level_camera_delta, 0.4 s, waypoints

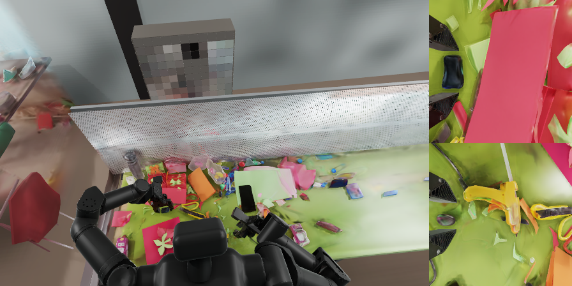R 91 1201 396, -40 89 20, 46 1 89, 39. L -321 1250 524, 0 100 3, 98 0 20, 62. Camera 1264, -2 77 63, 100 3 0

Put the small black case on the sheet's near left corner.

R500500500500500500499 L500505500500499501477
